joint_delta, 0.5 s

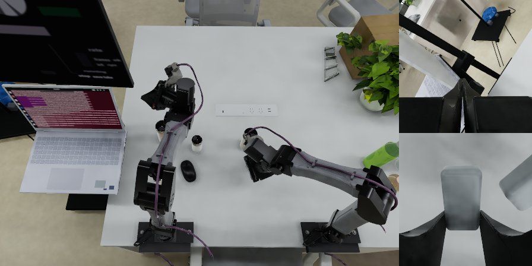R joints 55 97 69 -45 9 31, 204 -38 90, 30 15 -94, 39 -92 -2, 40. L joints -12 95 72 6 -65 29, 431 385 286, 58 81 -12, 53 -48 -70, 0. Camera -124 193 1064, 46 -1 -89, 0 -100 1

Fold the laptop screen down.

R544669689460531562460 L551601587653459731500
